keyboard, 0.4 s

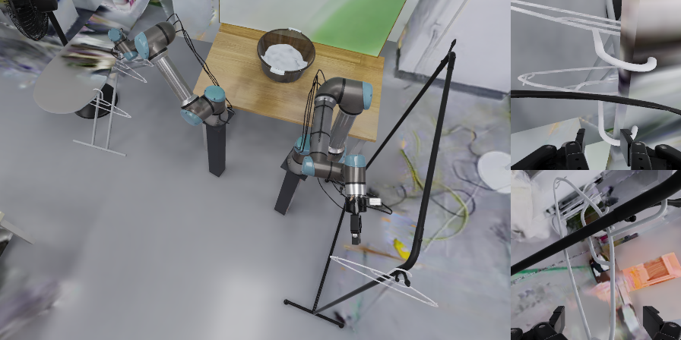R 460 1241 359, 0 34 -94, -41 -86 -31, 87. L -717 1785 1847, -8 76 64, -94 -27 21, 44. Camera 1805, 7 89 46, 100 -8 0

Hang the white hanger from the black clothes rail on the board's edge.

-
